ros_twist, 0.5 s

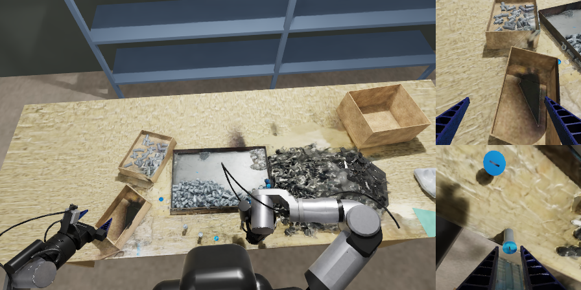R 224 -195 47, -7 -6 -100, 55 -83 1, 31. L 335 414 133, 74 -32 -59, -38 -93 2, 103. Camera 62 -37 1105, 48 -1 -88, -7 -100 -2

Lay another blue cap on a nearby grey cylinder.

right_twist: {linear: {x: 0.004, y: 0.029, z: 0.066}, angular: {x: 0.00, y: 0.02, z: 0.01}}
right_gripper: {position: 0.031}
left_twist: {linear: {x: 0.000, y: 0.000, z: 0.000}, angular: {x: 0.00, y: 0.00, z: 0.00}}
left_gripper: {position: 0.103}
